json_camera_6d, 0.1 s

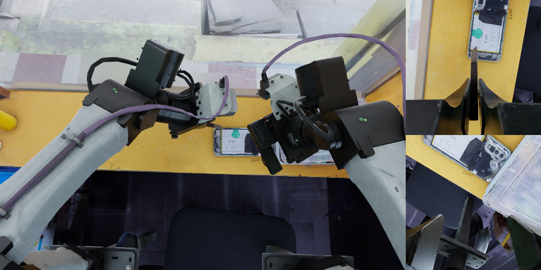R 164 29 578, -22 3 98, 86 -47 20, 86. L -1 -28 608, 70 10 71, 10 97 -24, 10. Camera 703, 0 -27 -96
{"right": {"position": [0.164, 0.029, 0.578], "rotation": [-0.460, -0.885, -0.074, 0.861, -0.465, 0.204], "gripper": 0.086}, "left": {"position": [-0.001, -0.028, 0.608], "rotation": [0.708, -0.238, -0.665, 0.102, 0.966, -0.237], "gripper": 0.010}}

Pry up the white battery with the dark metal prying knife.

{"right": {"position": [0.175, 0.003, 0.589], "rotation": [-0.737, -0.602, -0.305, 0.533, -0.797, 0.285], "gripper": 0.087}, "left": {"position": [-0.009, -0.014, 0.628], "rotation": [0.808, -0.167, -0.565, 0.001, 0.959, -0.282], "gripper": 0.000}}
